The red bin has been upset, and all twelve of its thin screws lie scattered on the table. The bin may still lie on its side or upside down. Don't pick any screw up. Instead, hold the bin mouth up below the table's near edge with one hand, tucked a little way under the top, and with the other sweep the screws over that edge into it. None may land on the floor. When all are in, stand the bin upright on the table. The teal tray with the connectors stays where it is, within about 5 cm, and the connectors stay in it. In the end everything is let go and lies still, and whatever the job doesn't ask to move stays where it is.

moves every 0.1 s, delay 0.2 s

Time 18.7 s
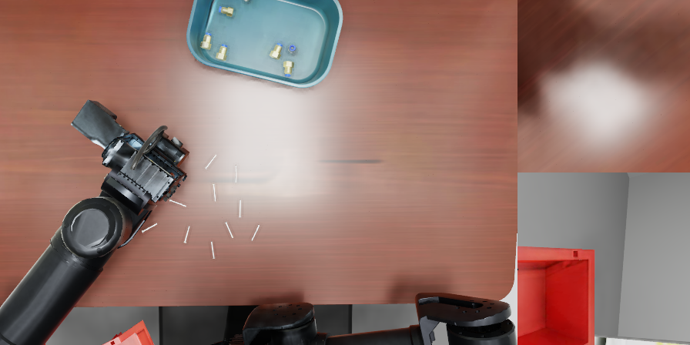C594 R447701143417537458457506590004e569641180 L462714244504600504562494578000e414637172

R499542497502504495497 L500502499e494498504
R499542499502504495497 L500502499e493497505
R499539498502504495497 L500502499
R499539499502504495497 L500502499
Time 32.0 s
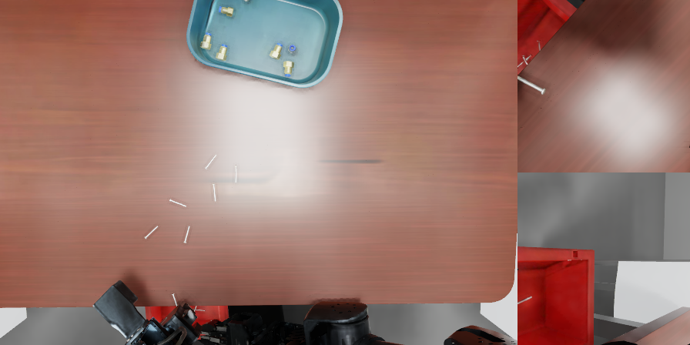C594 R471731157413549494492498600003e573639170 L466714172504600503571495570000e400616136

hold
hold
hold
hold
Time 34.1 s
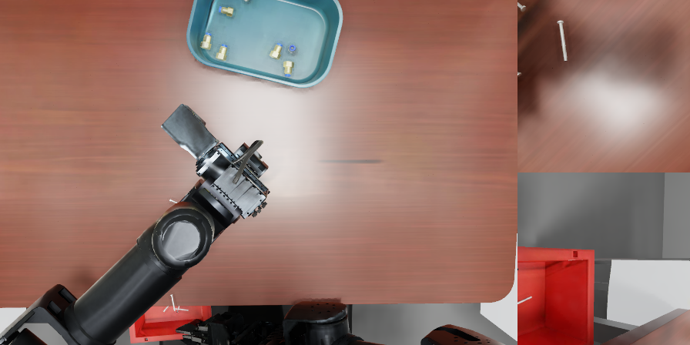C594 R462731157413549494492498600003e566641169 L495711242505600504570494571000e433642177

L499503503
L493500494500498501500
L485500485500497500500
L478501475500496500500
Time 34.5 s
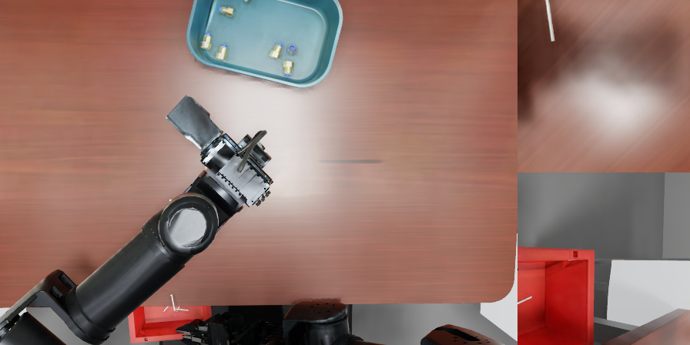C594 R462731157413549494492498600003e566641169 L494714243505600504570494572000e431641179

L474501471500495501500e472494477
L474501468499494501500e471492476
L475501467499495500500
L476501465499494500500
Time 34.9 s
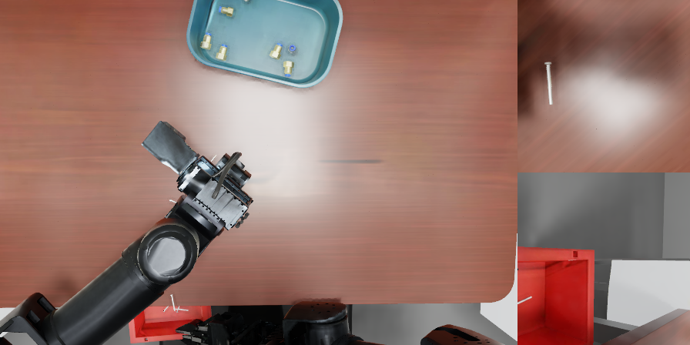C594 R462731157413549494492498600003e566641169 L486714234504600505565494576000e425640172

L475501465499493500500
L477500465500493500500
L476501464500493500500
L478501462499493500500
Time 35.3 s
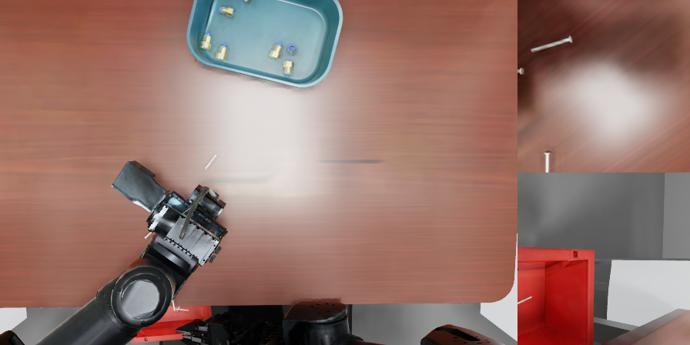C594 R462731157413549494492498600003e566641169 L475714220504600505556494582000e415635159

L478501462499492501500
L480501461499491500500
L481501461499491500500
L482501460498491501500e496479466
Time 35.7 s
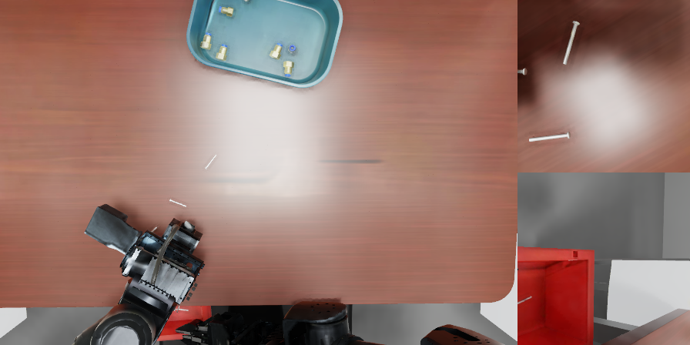C594 R462731157413549494492498600003e566641169 L467714208503600506548493588000e409629148

L483501458498490501500e499478466
L485501457498488500500
L487500456499489500500
L488501458498489500500
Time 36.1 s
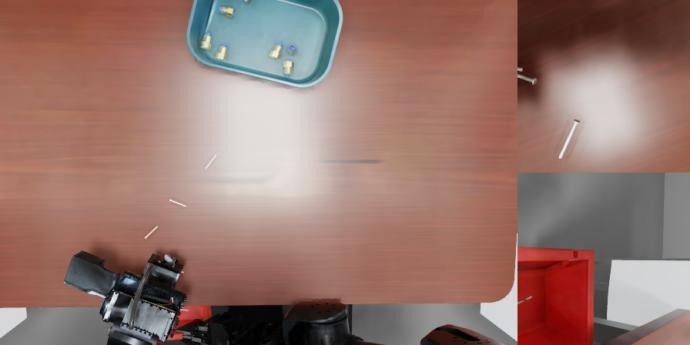C594 R462731157413549494492498600003e566641169 L460714193502600506535493594000e407621136

L490501459498489500500
L493501466499491501500
L500500500500500500500
L500500500500500500500
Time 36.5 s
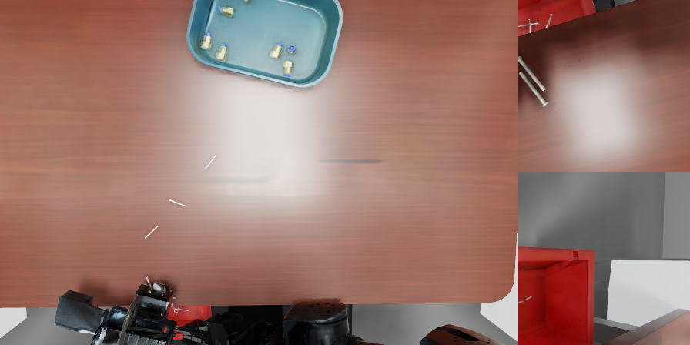C594 R462731157413549494492498600003e566641169 L456713182501600510520490597000e407615129

L502500519
L501500514
L500501505
hold
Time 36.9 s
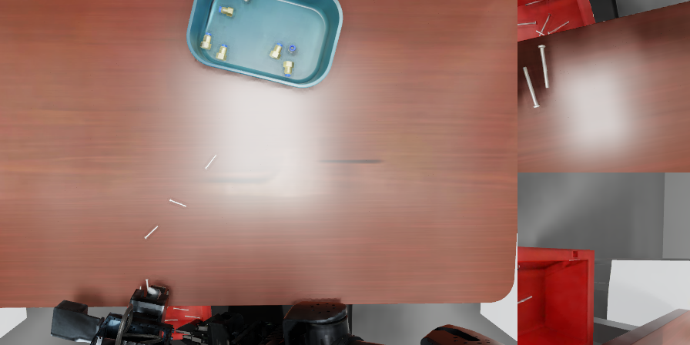C594 R462731157413549494492498600003e566641169 L456713183501600509520491598000e407613127

hold
hold
hold
hold
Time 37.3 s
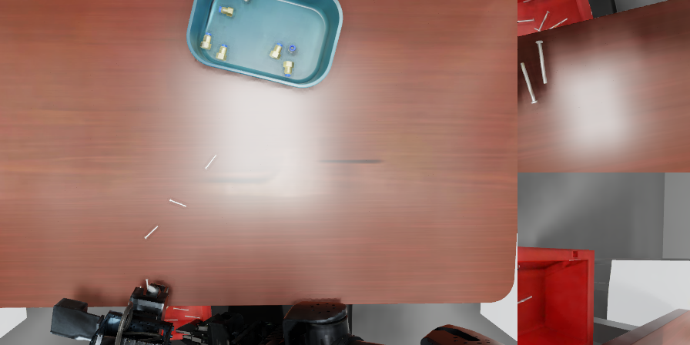C594 R462731157413549494492498600003e566641169 L456713183501600509520491598000e407614128

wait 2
L498493504500499500500
L497487508500498500500
L487490520498492500500
L478497528497487500500
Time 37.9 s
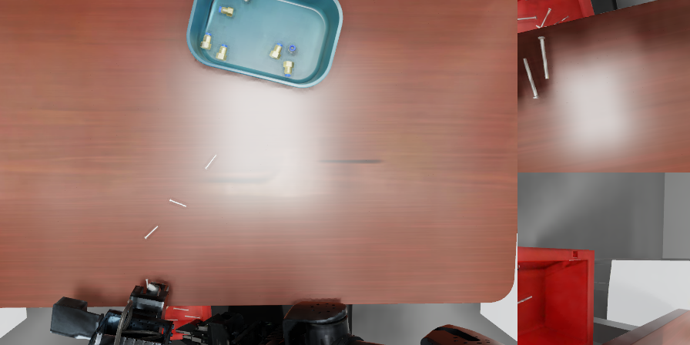C594 R462731157413549494492498600003e566641169 L456712185502600509519491598000e407614128

R491500500 L480502530500489501500
R482500500 L488506519500493500500
R476499499 L495510507499497500500
R477499499 L497512504
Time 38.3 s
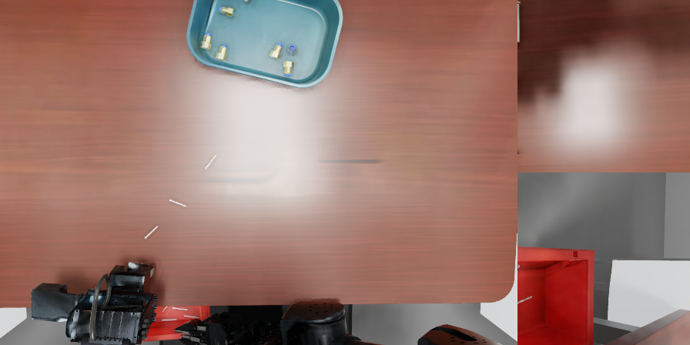C594 R459732157413549494492498600003e564641169 L449712193501600506505494600000e407617131

R487499500 L500508501
R495499500 L500503500
R500500500 L500500500
L500500500
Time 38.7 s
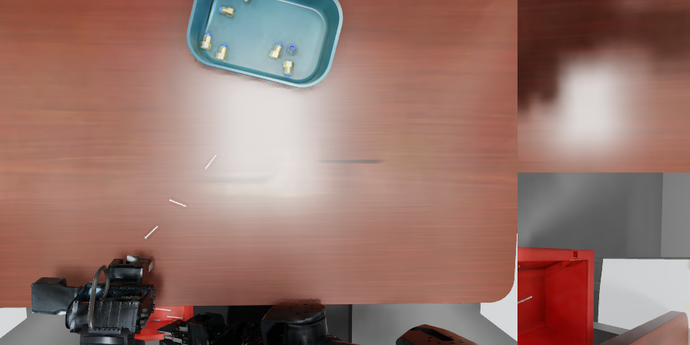C594 R453731157413549494492498600003e558641169 L449714195500600506504494600000e408618131

L500497499
L500496500
L500497499
L499500498
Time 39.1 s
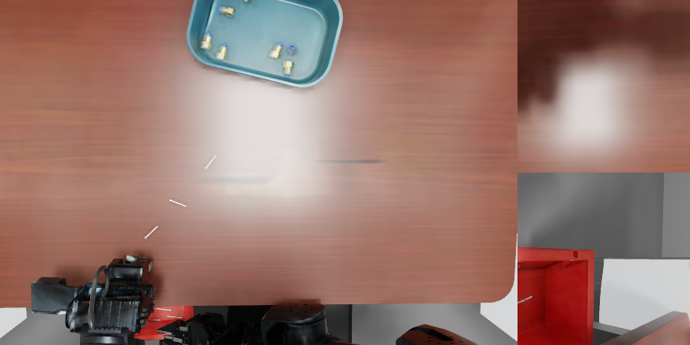C594 R453731157413549494492498600003e558641169 L449713195500600506504494600000e408618131

L499500498
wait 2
L499500491
L499500484
L499501477
L500500475
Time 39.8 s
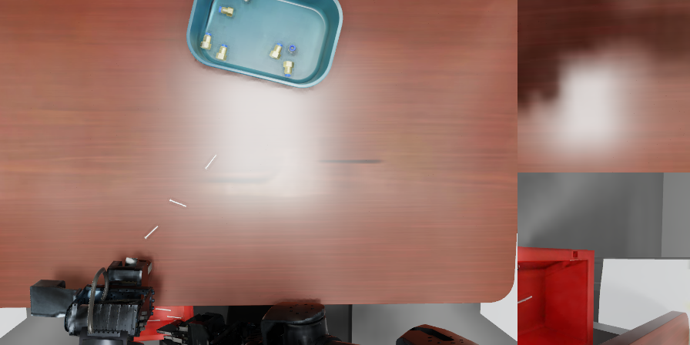C594 R453731157413549494492498600003e558641169 L448713192500600506504494600000e408616130

L500500473
L500500474
L499500474
L500500474
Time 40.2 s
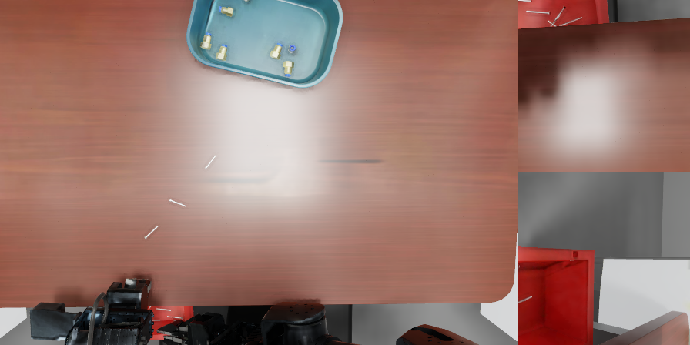C594 R453731157413549494492498600003e558641169 L448713184500600507504493600000e407612126

L500500475
L500500477
L500500486
L500500493e503496495
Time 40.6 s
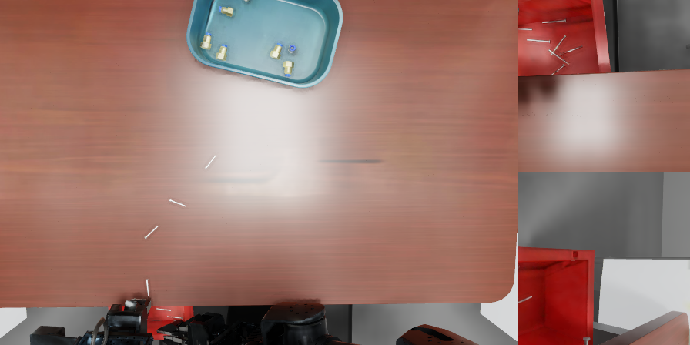C594 R453731157413549494492498600003e558641169 L448713174500600507504493600000e406607122

Le503498496
hold
hold
hold
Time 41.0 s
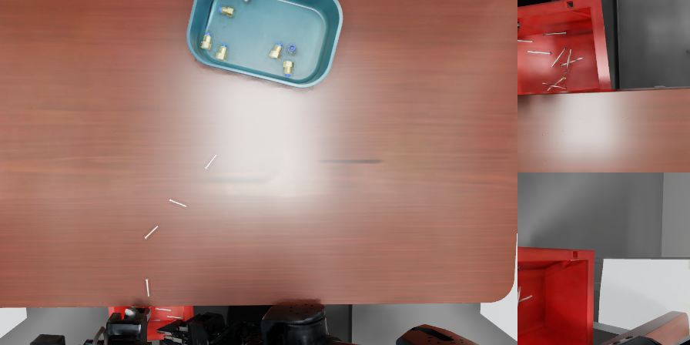C594 R453731157413549494492498600003e558641169 L448713173500600506504494600000e407605121

hold
hold
hold
hold
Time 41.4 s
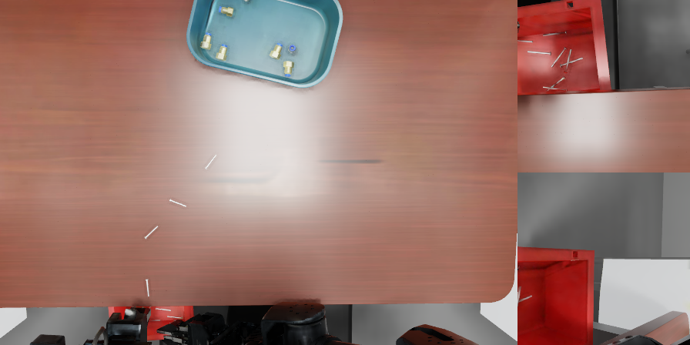C594 R453731157413549494492498600003e558641169 L448713173500600506504494600000e407606121

L502495505499501499500
L503489510
L511492531501506500500
L520497545501511500500
R495500500 L529500563502515499500
R491500500 L533500570502516499500
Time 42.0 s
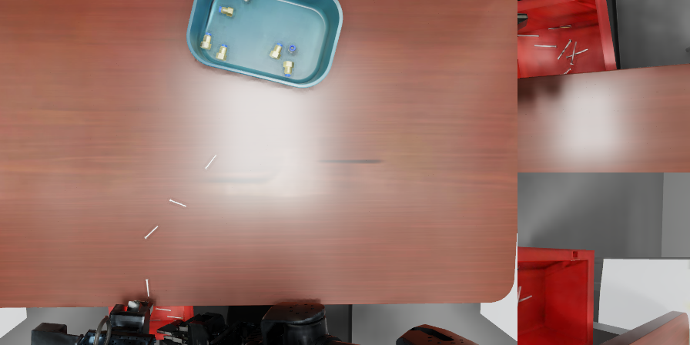C594 R453731157413549494492498600003e558641169 L452710181501600503513497599000e408612126

R492500500 L534499575503516500500e521546545
R497500500 L534499575503516499500e523542548
L533499574503516499500
L532498574502517500500
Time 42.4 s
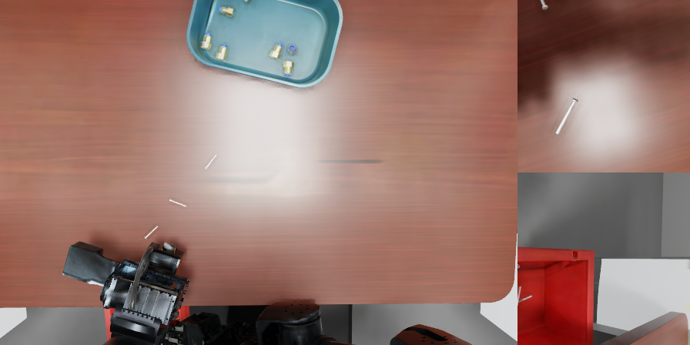C594 R451731157413549494492498600003e556641169 L465711207502600502536497593000e414628143

L533498574502517500500
L533497576503516499500
L528497564502514500500
L523497554502512500500
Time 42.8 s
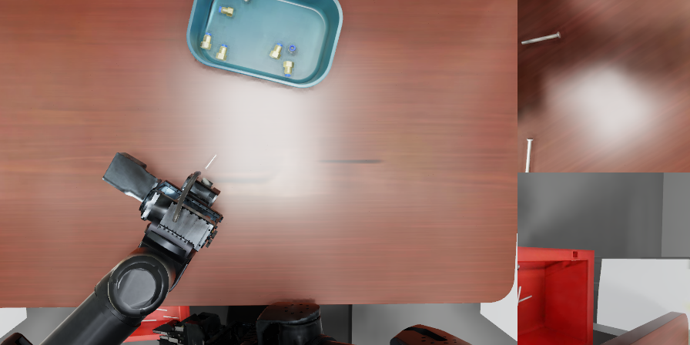C594 R451731157413549494492498600003e556641169 L477711230504600502555496583000e421638163

L514505533501507500500
L506512518
L502510504e498499511
L501502501e495498507
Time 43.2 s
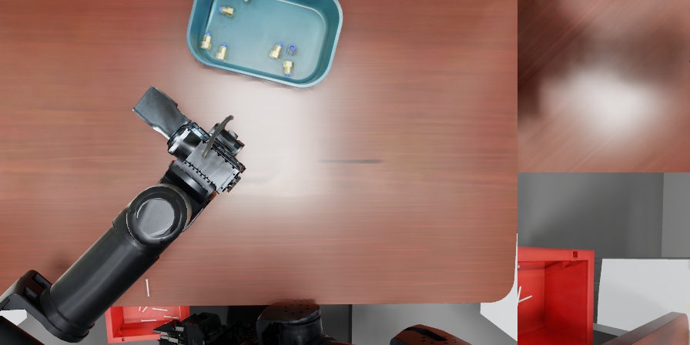C594 R451731157413549494492498600003e556641169 L485714248504600503566495575000e427641181

L492500493
L485500486500498500500
L480501477500496500500
L478501473500495500500
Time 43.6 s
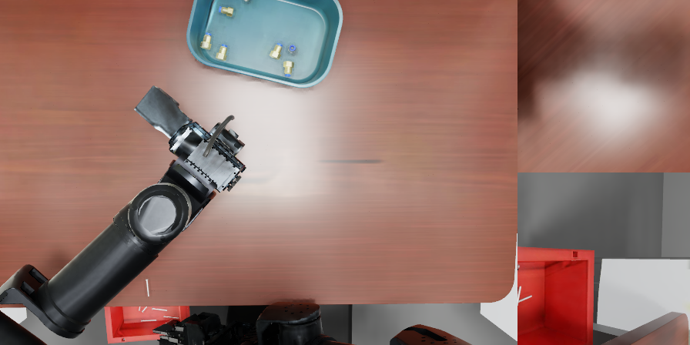C594 R451731157413549494492498600003e556641169 L483714246504600503565495576000e425640180

L478501471500495500500
L478501471500495500500e477491476
L478501470499495500500e477490477
L479500469499496500500
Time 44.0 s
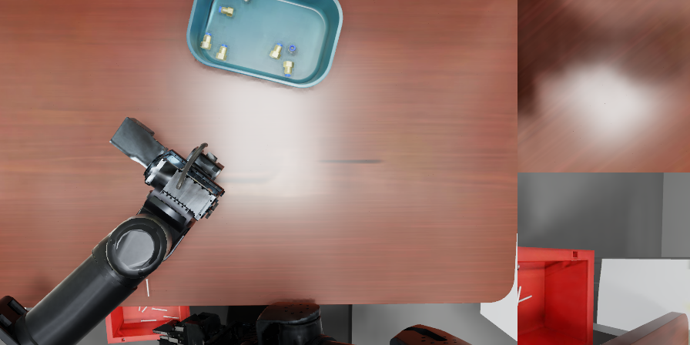C594 R451731157413549494492498600003e556641169 L475714237504600504560494580000e418638171

L480500468499495500500
L480501468499494501500
L481501468500494500500
L481501467500494500500
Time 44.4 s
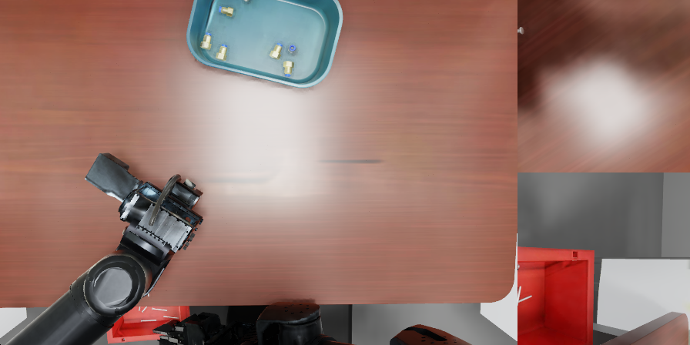C594 R451731157413549494492498600003e556641169 L466714224504600504553495585000e410633160

L481500466499494501500
L482500465499493500500
L484500466499493500500
L484500465499493500500
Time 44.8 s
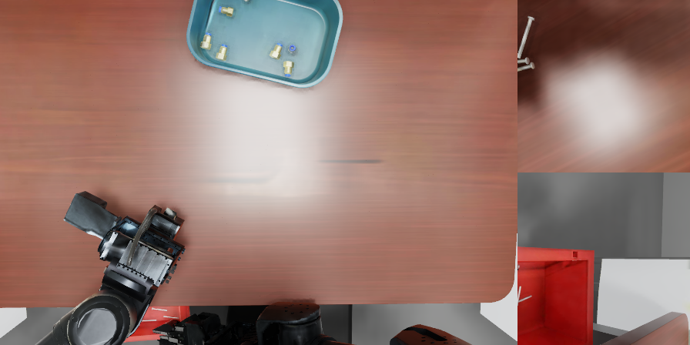C594 R451731157413549494492498600003e556641169 L460714213503600505546494589000e405628151

L486501466499493500500
L487501466499493501500
L489500469499493501500
L490500470498494500500
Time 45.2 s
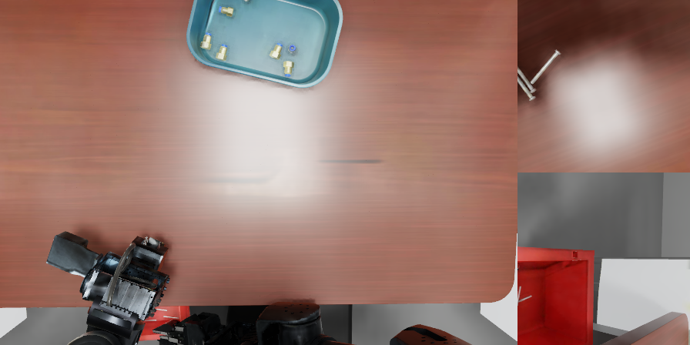C594 R451731157413549494492498600003e556641169 L454714201503600506536494593000e402621142

L491500472499494500500
L491500473499494500500e503485478
L493500472499494500500e505485478
L493500472499493500500
